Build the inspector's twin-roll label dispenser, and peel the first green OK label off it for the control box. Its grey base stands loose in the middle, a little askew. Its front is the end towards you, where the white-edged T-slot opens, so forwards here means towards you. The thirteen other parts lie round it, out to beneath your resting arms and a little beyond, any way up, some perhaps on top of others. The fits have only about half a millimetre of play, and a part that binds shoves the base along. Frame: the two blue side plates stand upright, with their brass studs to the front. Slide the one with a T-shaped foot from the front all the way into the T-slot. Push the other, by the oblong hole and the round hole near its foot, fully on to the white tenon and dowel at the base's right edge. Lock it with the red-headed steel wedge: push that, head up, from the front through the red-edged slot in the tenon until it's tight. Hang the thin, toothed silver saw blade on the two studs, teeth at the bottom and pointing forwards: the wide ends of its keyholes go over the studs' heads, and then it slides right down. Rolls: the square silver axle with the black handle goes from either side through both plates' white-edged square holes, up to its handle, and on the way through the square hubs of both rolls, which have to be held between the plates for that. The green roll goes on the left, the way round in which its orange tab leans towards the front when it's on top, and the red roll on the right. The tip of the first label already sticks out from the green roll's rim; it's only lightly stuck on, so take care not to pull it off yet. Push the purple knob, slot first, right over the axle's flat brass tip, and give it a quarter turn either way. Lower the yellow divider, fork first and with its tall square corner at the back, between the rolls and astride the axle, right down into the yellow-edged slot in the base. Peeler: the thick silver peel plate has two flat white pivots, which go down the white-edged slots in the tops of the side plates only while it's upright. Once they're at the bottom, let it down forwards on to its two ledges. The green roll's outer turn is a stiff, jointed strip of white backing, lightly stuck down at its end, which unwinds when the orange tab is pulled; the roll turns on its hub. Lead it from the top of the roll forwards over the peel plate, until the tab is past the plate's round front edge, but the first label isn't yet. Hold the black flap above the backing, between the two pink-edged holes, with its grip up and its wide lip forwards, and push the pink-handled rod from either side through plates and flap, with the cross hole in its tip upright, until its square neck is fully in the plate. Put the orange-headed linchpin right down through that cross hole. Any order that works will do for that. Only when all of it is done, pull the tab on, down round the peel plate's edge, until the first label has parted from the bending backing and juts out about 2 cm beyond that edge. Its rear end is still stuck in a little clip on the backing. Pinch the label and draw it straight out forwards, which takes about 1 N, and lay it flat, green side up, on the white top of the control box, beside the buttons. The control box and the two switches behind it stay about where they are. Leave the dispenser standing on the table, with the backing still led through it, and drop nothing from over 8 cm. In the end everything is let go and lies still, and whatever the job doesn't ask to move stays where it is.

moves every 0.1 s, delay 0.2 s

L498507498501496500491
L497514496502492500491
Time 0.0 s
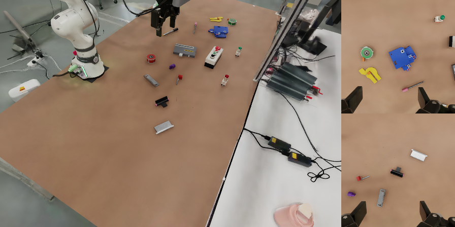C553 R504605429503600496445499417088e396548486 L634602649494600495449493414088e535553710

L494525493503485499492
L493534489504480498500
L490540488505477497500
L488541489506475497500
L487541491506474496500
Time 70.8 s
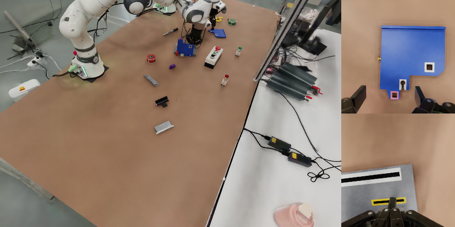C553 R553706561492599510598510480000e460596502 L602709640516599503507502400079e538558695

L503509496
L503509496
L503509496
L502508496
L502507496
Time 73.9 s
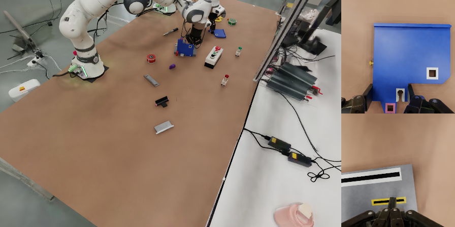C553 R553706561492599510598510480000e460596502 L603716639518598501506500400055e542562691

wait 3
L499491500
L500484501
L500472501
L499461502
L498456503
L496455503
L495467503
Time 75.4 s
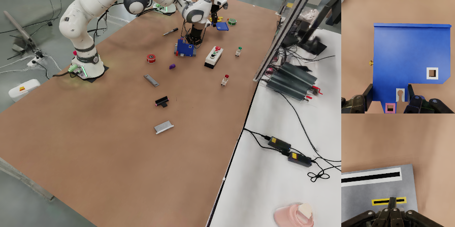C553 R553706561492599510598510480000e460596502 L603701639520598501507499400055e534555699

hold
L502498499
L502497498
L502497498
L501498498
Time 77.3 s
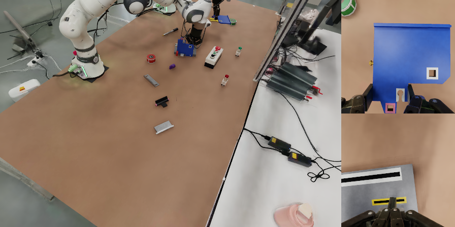C553 R553706561492599510598510480000e460595502 L603679639517599502506501400055e525550709

L501445501
L502455499
L503474498
L503489497
L504499497
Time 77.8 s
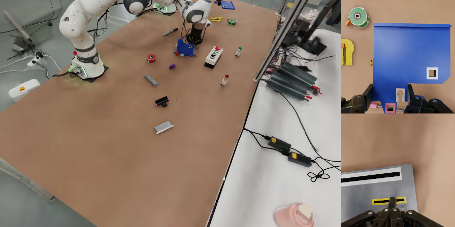C553 R553706561492599510598510480000e460595502 L602656640518598501506500400055e514547719

L504503497
L504503497
L504503497
L504503497
L504503497
L504503497
L504503497
L504503497
L504502497
L503501498
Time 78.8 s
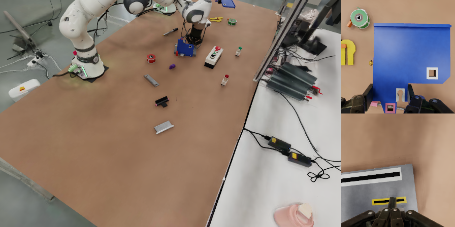C553 R553706561492599510598510480000e460595502 L603655640517598502506501400055e514547720

L502500499
hold
hold
hold
hold
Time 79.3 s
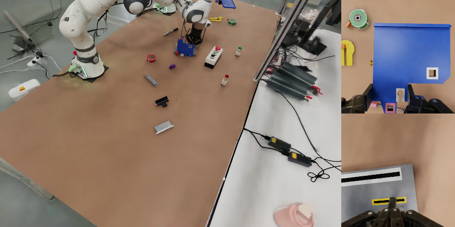C553 R553706561492599510598510480000e460595502 L603656639518598501506500400055e512547720

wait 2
L488497504499499501490e491499507
L459492511498499506490e472498520
L422488522498500511490e446500535
L392486536499501514490e419504547
L387488547500502513490e405510550
L410491548501502508490e412514544
L446496540501501503490e435513532
L475499528
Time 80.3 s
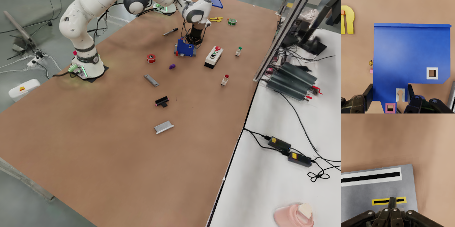C553 R553706561492599510598510480000e460595502 L572653643500600500507500400055e500547726

L489501517
L494502511
L494501507
L494501506
L494500506
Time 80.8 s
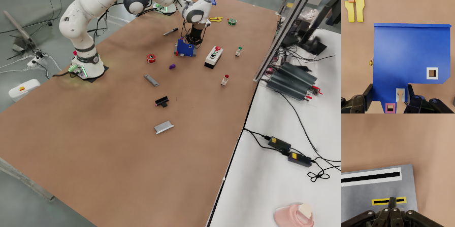C553 R553706561492599510598510480000e460595502 L567653649500600500507500400055e488549732

L496499505
L497498504
L498497503
L499497502
L499498501
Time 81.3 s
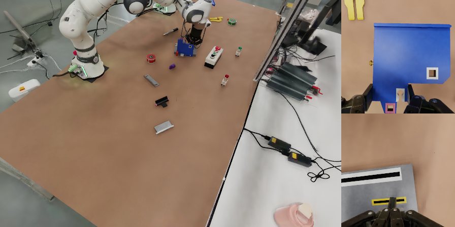C553 R553706561492599510598510480000e460595502 L566654650499600500506501400055e487550732

hold
hold
hold
hold
hold
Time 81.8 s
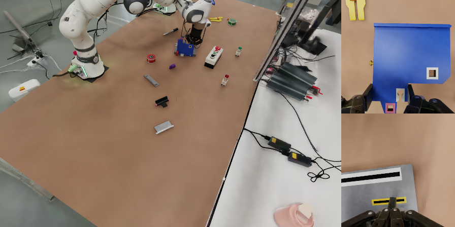C553 R553706561492599510598510480000e460595502 L566653651500600500506500400055e486550733

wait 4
L495503493497498501490
L490505487494495501490
L482508478489490503490
L476511471486486503490
L470512468484483504490
L467512468484482504490
L475507478488486502490
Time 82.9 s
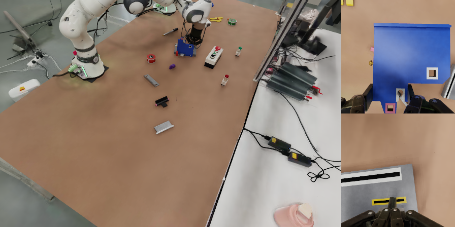C553 R553706561492599510598510480000e460595502 L558656641493599484520486403055e486550734

L476506479488486503490
L474506475486484505490
L480504481489487504490
L477507479489486505490
L474507475488485507490
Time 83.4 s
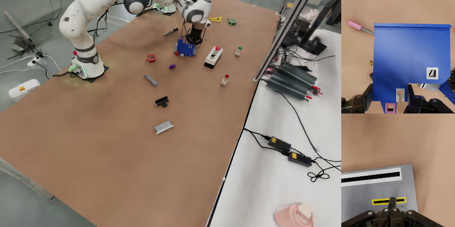C553 R553706561492599510598510480000e460595502 L550659632490594468535474410055e486551737

L479505480490487505490
L476508478490487507490
L473509474489486509490
L479508478491489507490
L477513476491489508490
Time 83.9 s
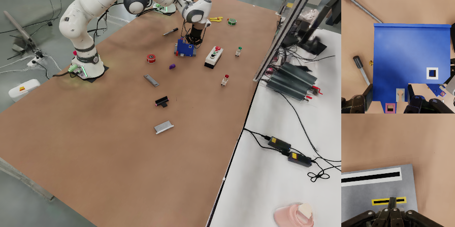C553 R553706561492599510598510480000e460595502 L540661622488586451553464424055e488551739

L476515471489488510490
L482515477492491508490
L480519475493492510490
L479519471492490512490
L485515474494492509490
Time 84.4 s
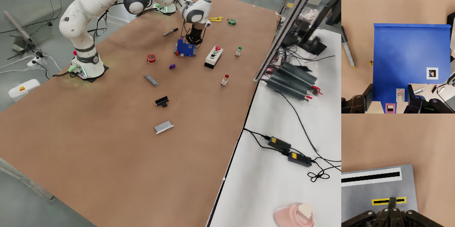C553 R553706561492599510598510480000e460595502 L531663615485577437566460436055e493549738

L483516470494492510490
L480516465492490513490
L486515471494493510490
L480518469494494512490
L475518466492493515490
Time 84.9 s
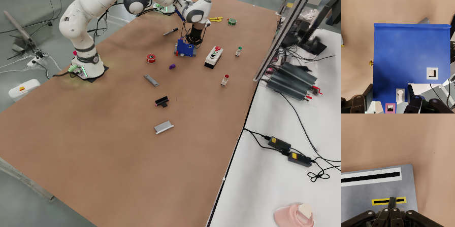C553 R553706561492599510598510480000e460595502 L523665606484564425578462451055e499548731

L480516472494494511490
L478518471493494513490
L477518467492493515490
L482516473494495512490
L480520472494496514490
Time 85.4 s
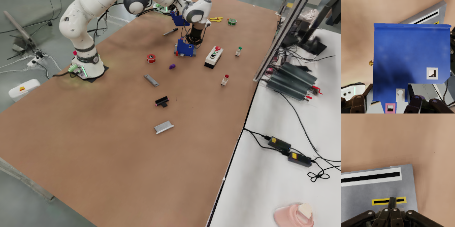C553 R553706561492599510598510480000e460595502 L514667596481550415588471463055e504547720

L477521468492495516490
L481519474494496513490
L478522473494496514490
L476522471493496516490
L473522469492496517490
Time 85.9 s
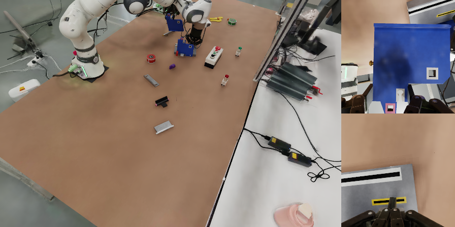C553 R553706561492599510598510480000e460595502 L506669586479533408595483473055e509549707

L472526469493497517490
L476530473495495514490
L479533477496493512490
L484534484498492508490
L489531489499492506490
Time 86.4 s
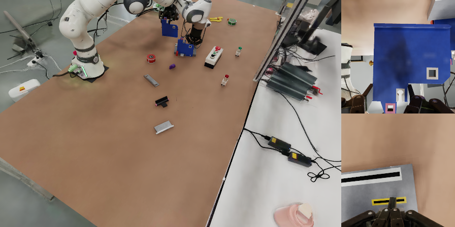C553 R553706561492599510598510480000e460595502 L500673578481519404598496480055e518553695

L498525493501491504490e637561486
L505520491500490505490e632563492
L505514489499490506490e617562495
L502511486499491508490e594558495
L497512487499494508490
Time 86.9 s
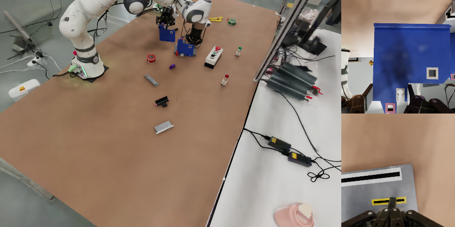C553 R553706561492599510598510480000e460595502 L498682578487519403599494485055e537562687

L490515490500497507490
L485513494500500505490
L485513496500501504490e525530491
L487511498500501503490e524528494
L487509498500502504490
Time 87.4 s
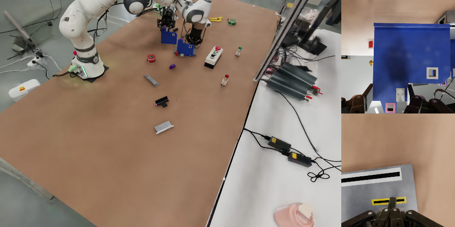C553 R553706561492599510598510480000e460595502 L501685576493518402600498492055e556574687

L488508499500502505490
L489507499500502505490
L488507500501502505490
L488507500501502505490
L488507501501502505490
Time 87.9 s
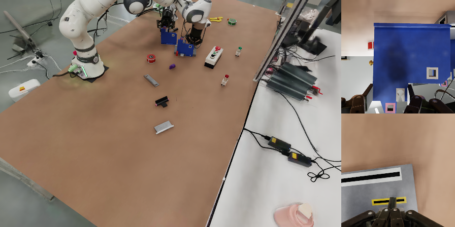C553 R553706561492599510598510480000e460595502 L501685575494518402600496493055e559577687

L489508501501502505490
L489508502501502505490
L490508503502501504490
L490508504502501504490
L490508504502501504490
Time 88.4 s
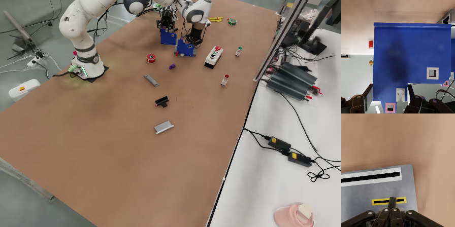C553 R553706561492599510598510480000e460595502 L500685574492516402600497492056e561579687

L491508504502501504490
L491508504502501504490
L491504505502501504490
L491500505501502504490
L490498505501502504490
L488496505500502504490e514511507
L487499506500502504490e517515506
L487501506500502503490
L490504505
